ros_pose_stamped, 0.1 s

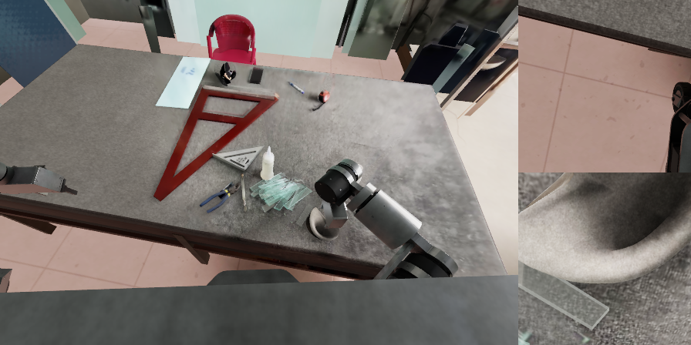R 392 -265 93, -1 -5 -100, -100 1 1, 71. L 415 561 267, 24 0 -97, 0 -100 0, 78. Base. Camera 84 -4 849, 55 -3 -83, -3 -100 2
right_pose: {position: {x: 0.3919, y: -0.2647, z: 0.0929}, orientation: {x: 0.705, y: -0.709, z: 0.014, w: 0.021}}
right_gripper: {position: 0.0705}
left_pose: {position: {x: 0.4152, y: 0.5613, z: 0.2665}, orientation: {x: 0.993, y: 0.001, z: 0.122, w: 0.002}}
left_gripper: {position: 0.0777}
base: {forward: 0.0000, left: 0.0000, turn_left: 0.000}

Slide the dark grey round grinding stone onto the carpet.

right_pose: {position: {x: 0.3930, y: -0.2546, z: 0.0872}, orientation: {x: 0.710, y: -0.704, z: 0.014, w: 0.017}}
right_gripper: {position: 0.0697}
base: {forward: -0.0001, left: 0.0000, turn_left: 0.000}
